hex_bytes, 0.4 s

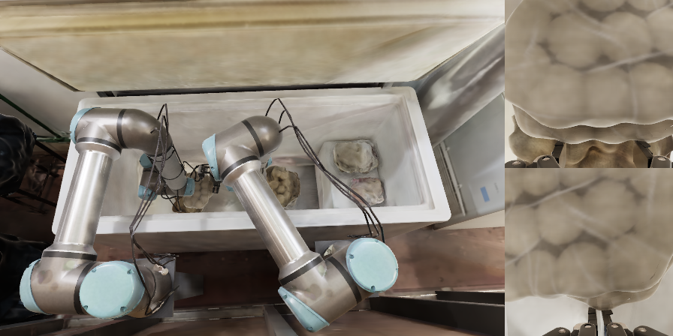R -194 1389 434, -15 97 -19, 9 21 97, 7. L -365 1401 441, 24 97 -11, -9 -9 -99, 68. Camera 1529, -1 93 36, 100 1 0

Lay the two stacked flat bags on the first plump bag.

91A7F984A8048247FEEB56E38187E08007EF7F63A8
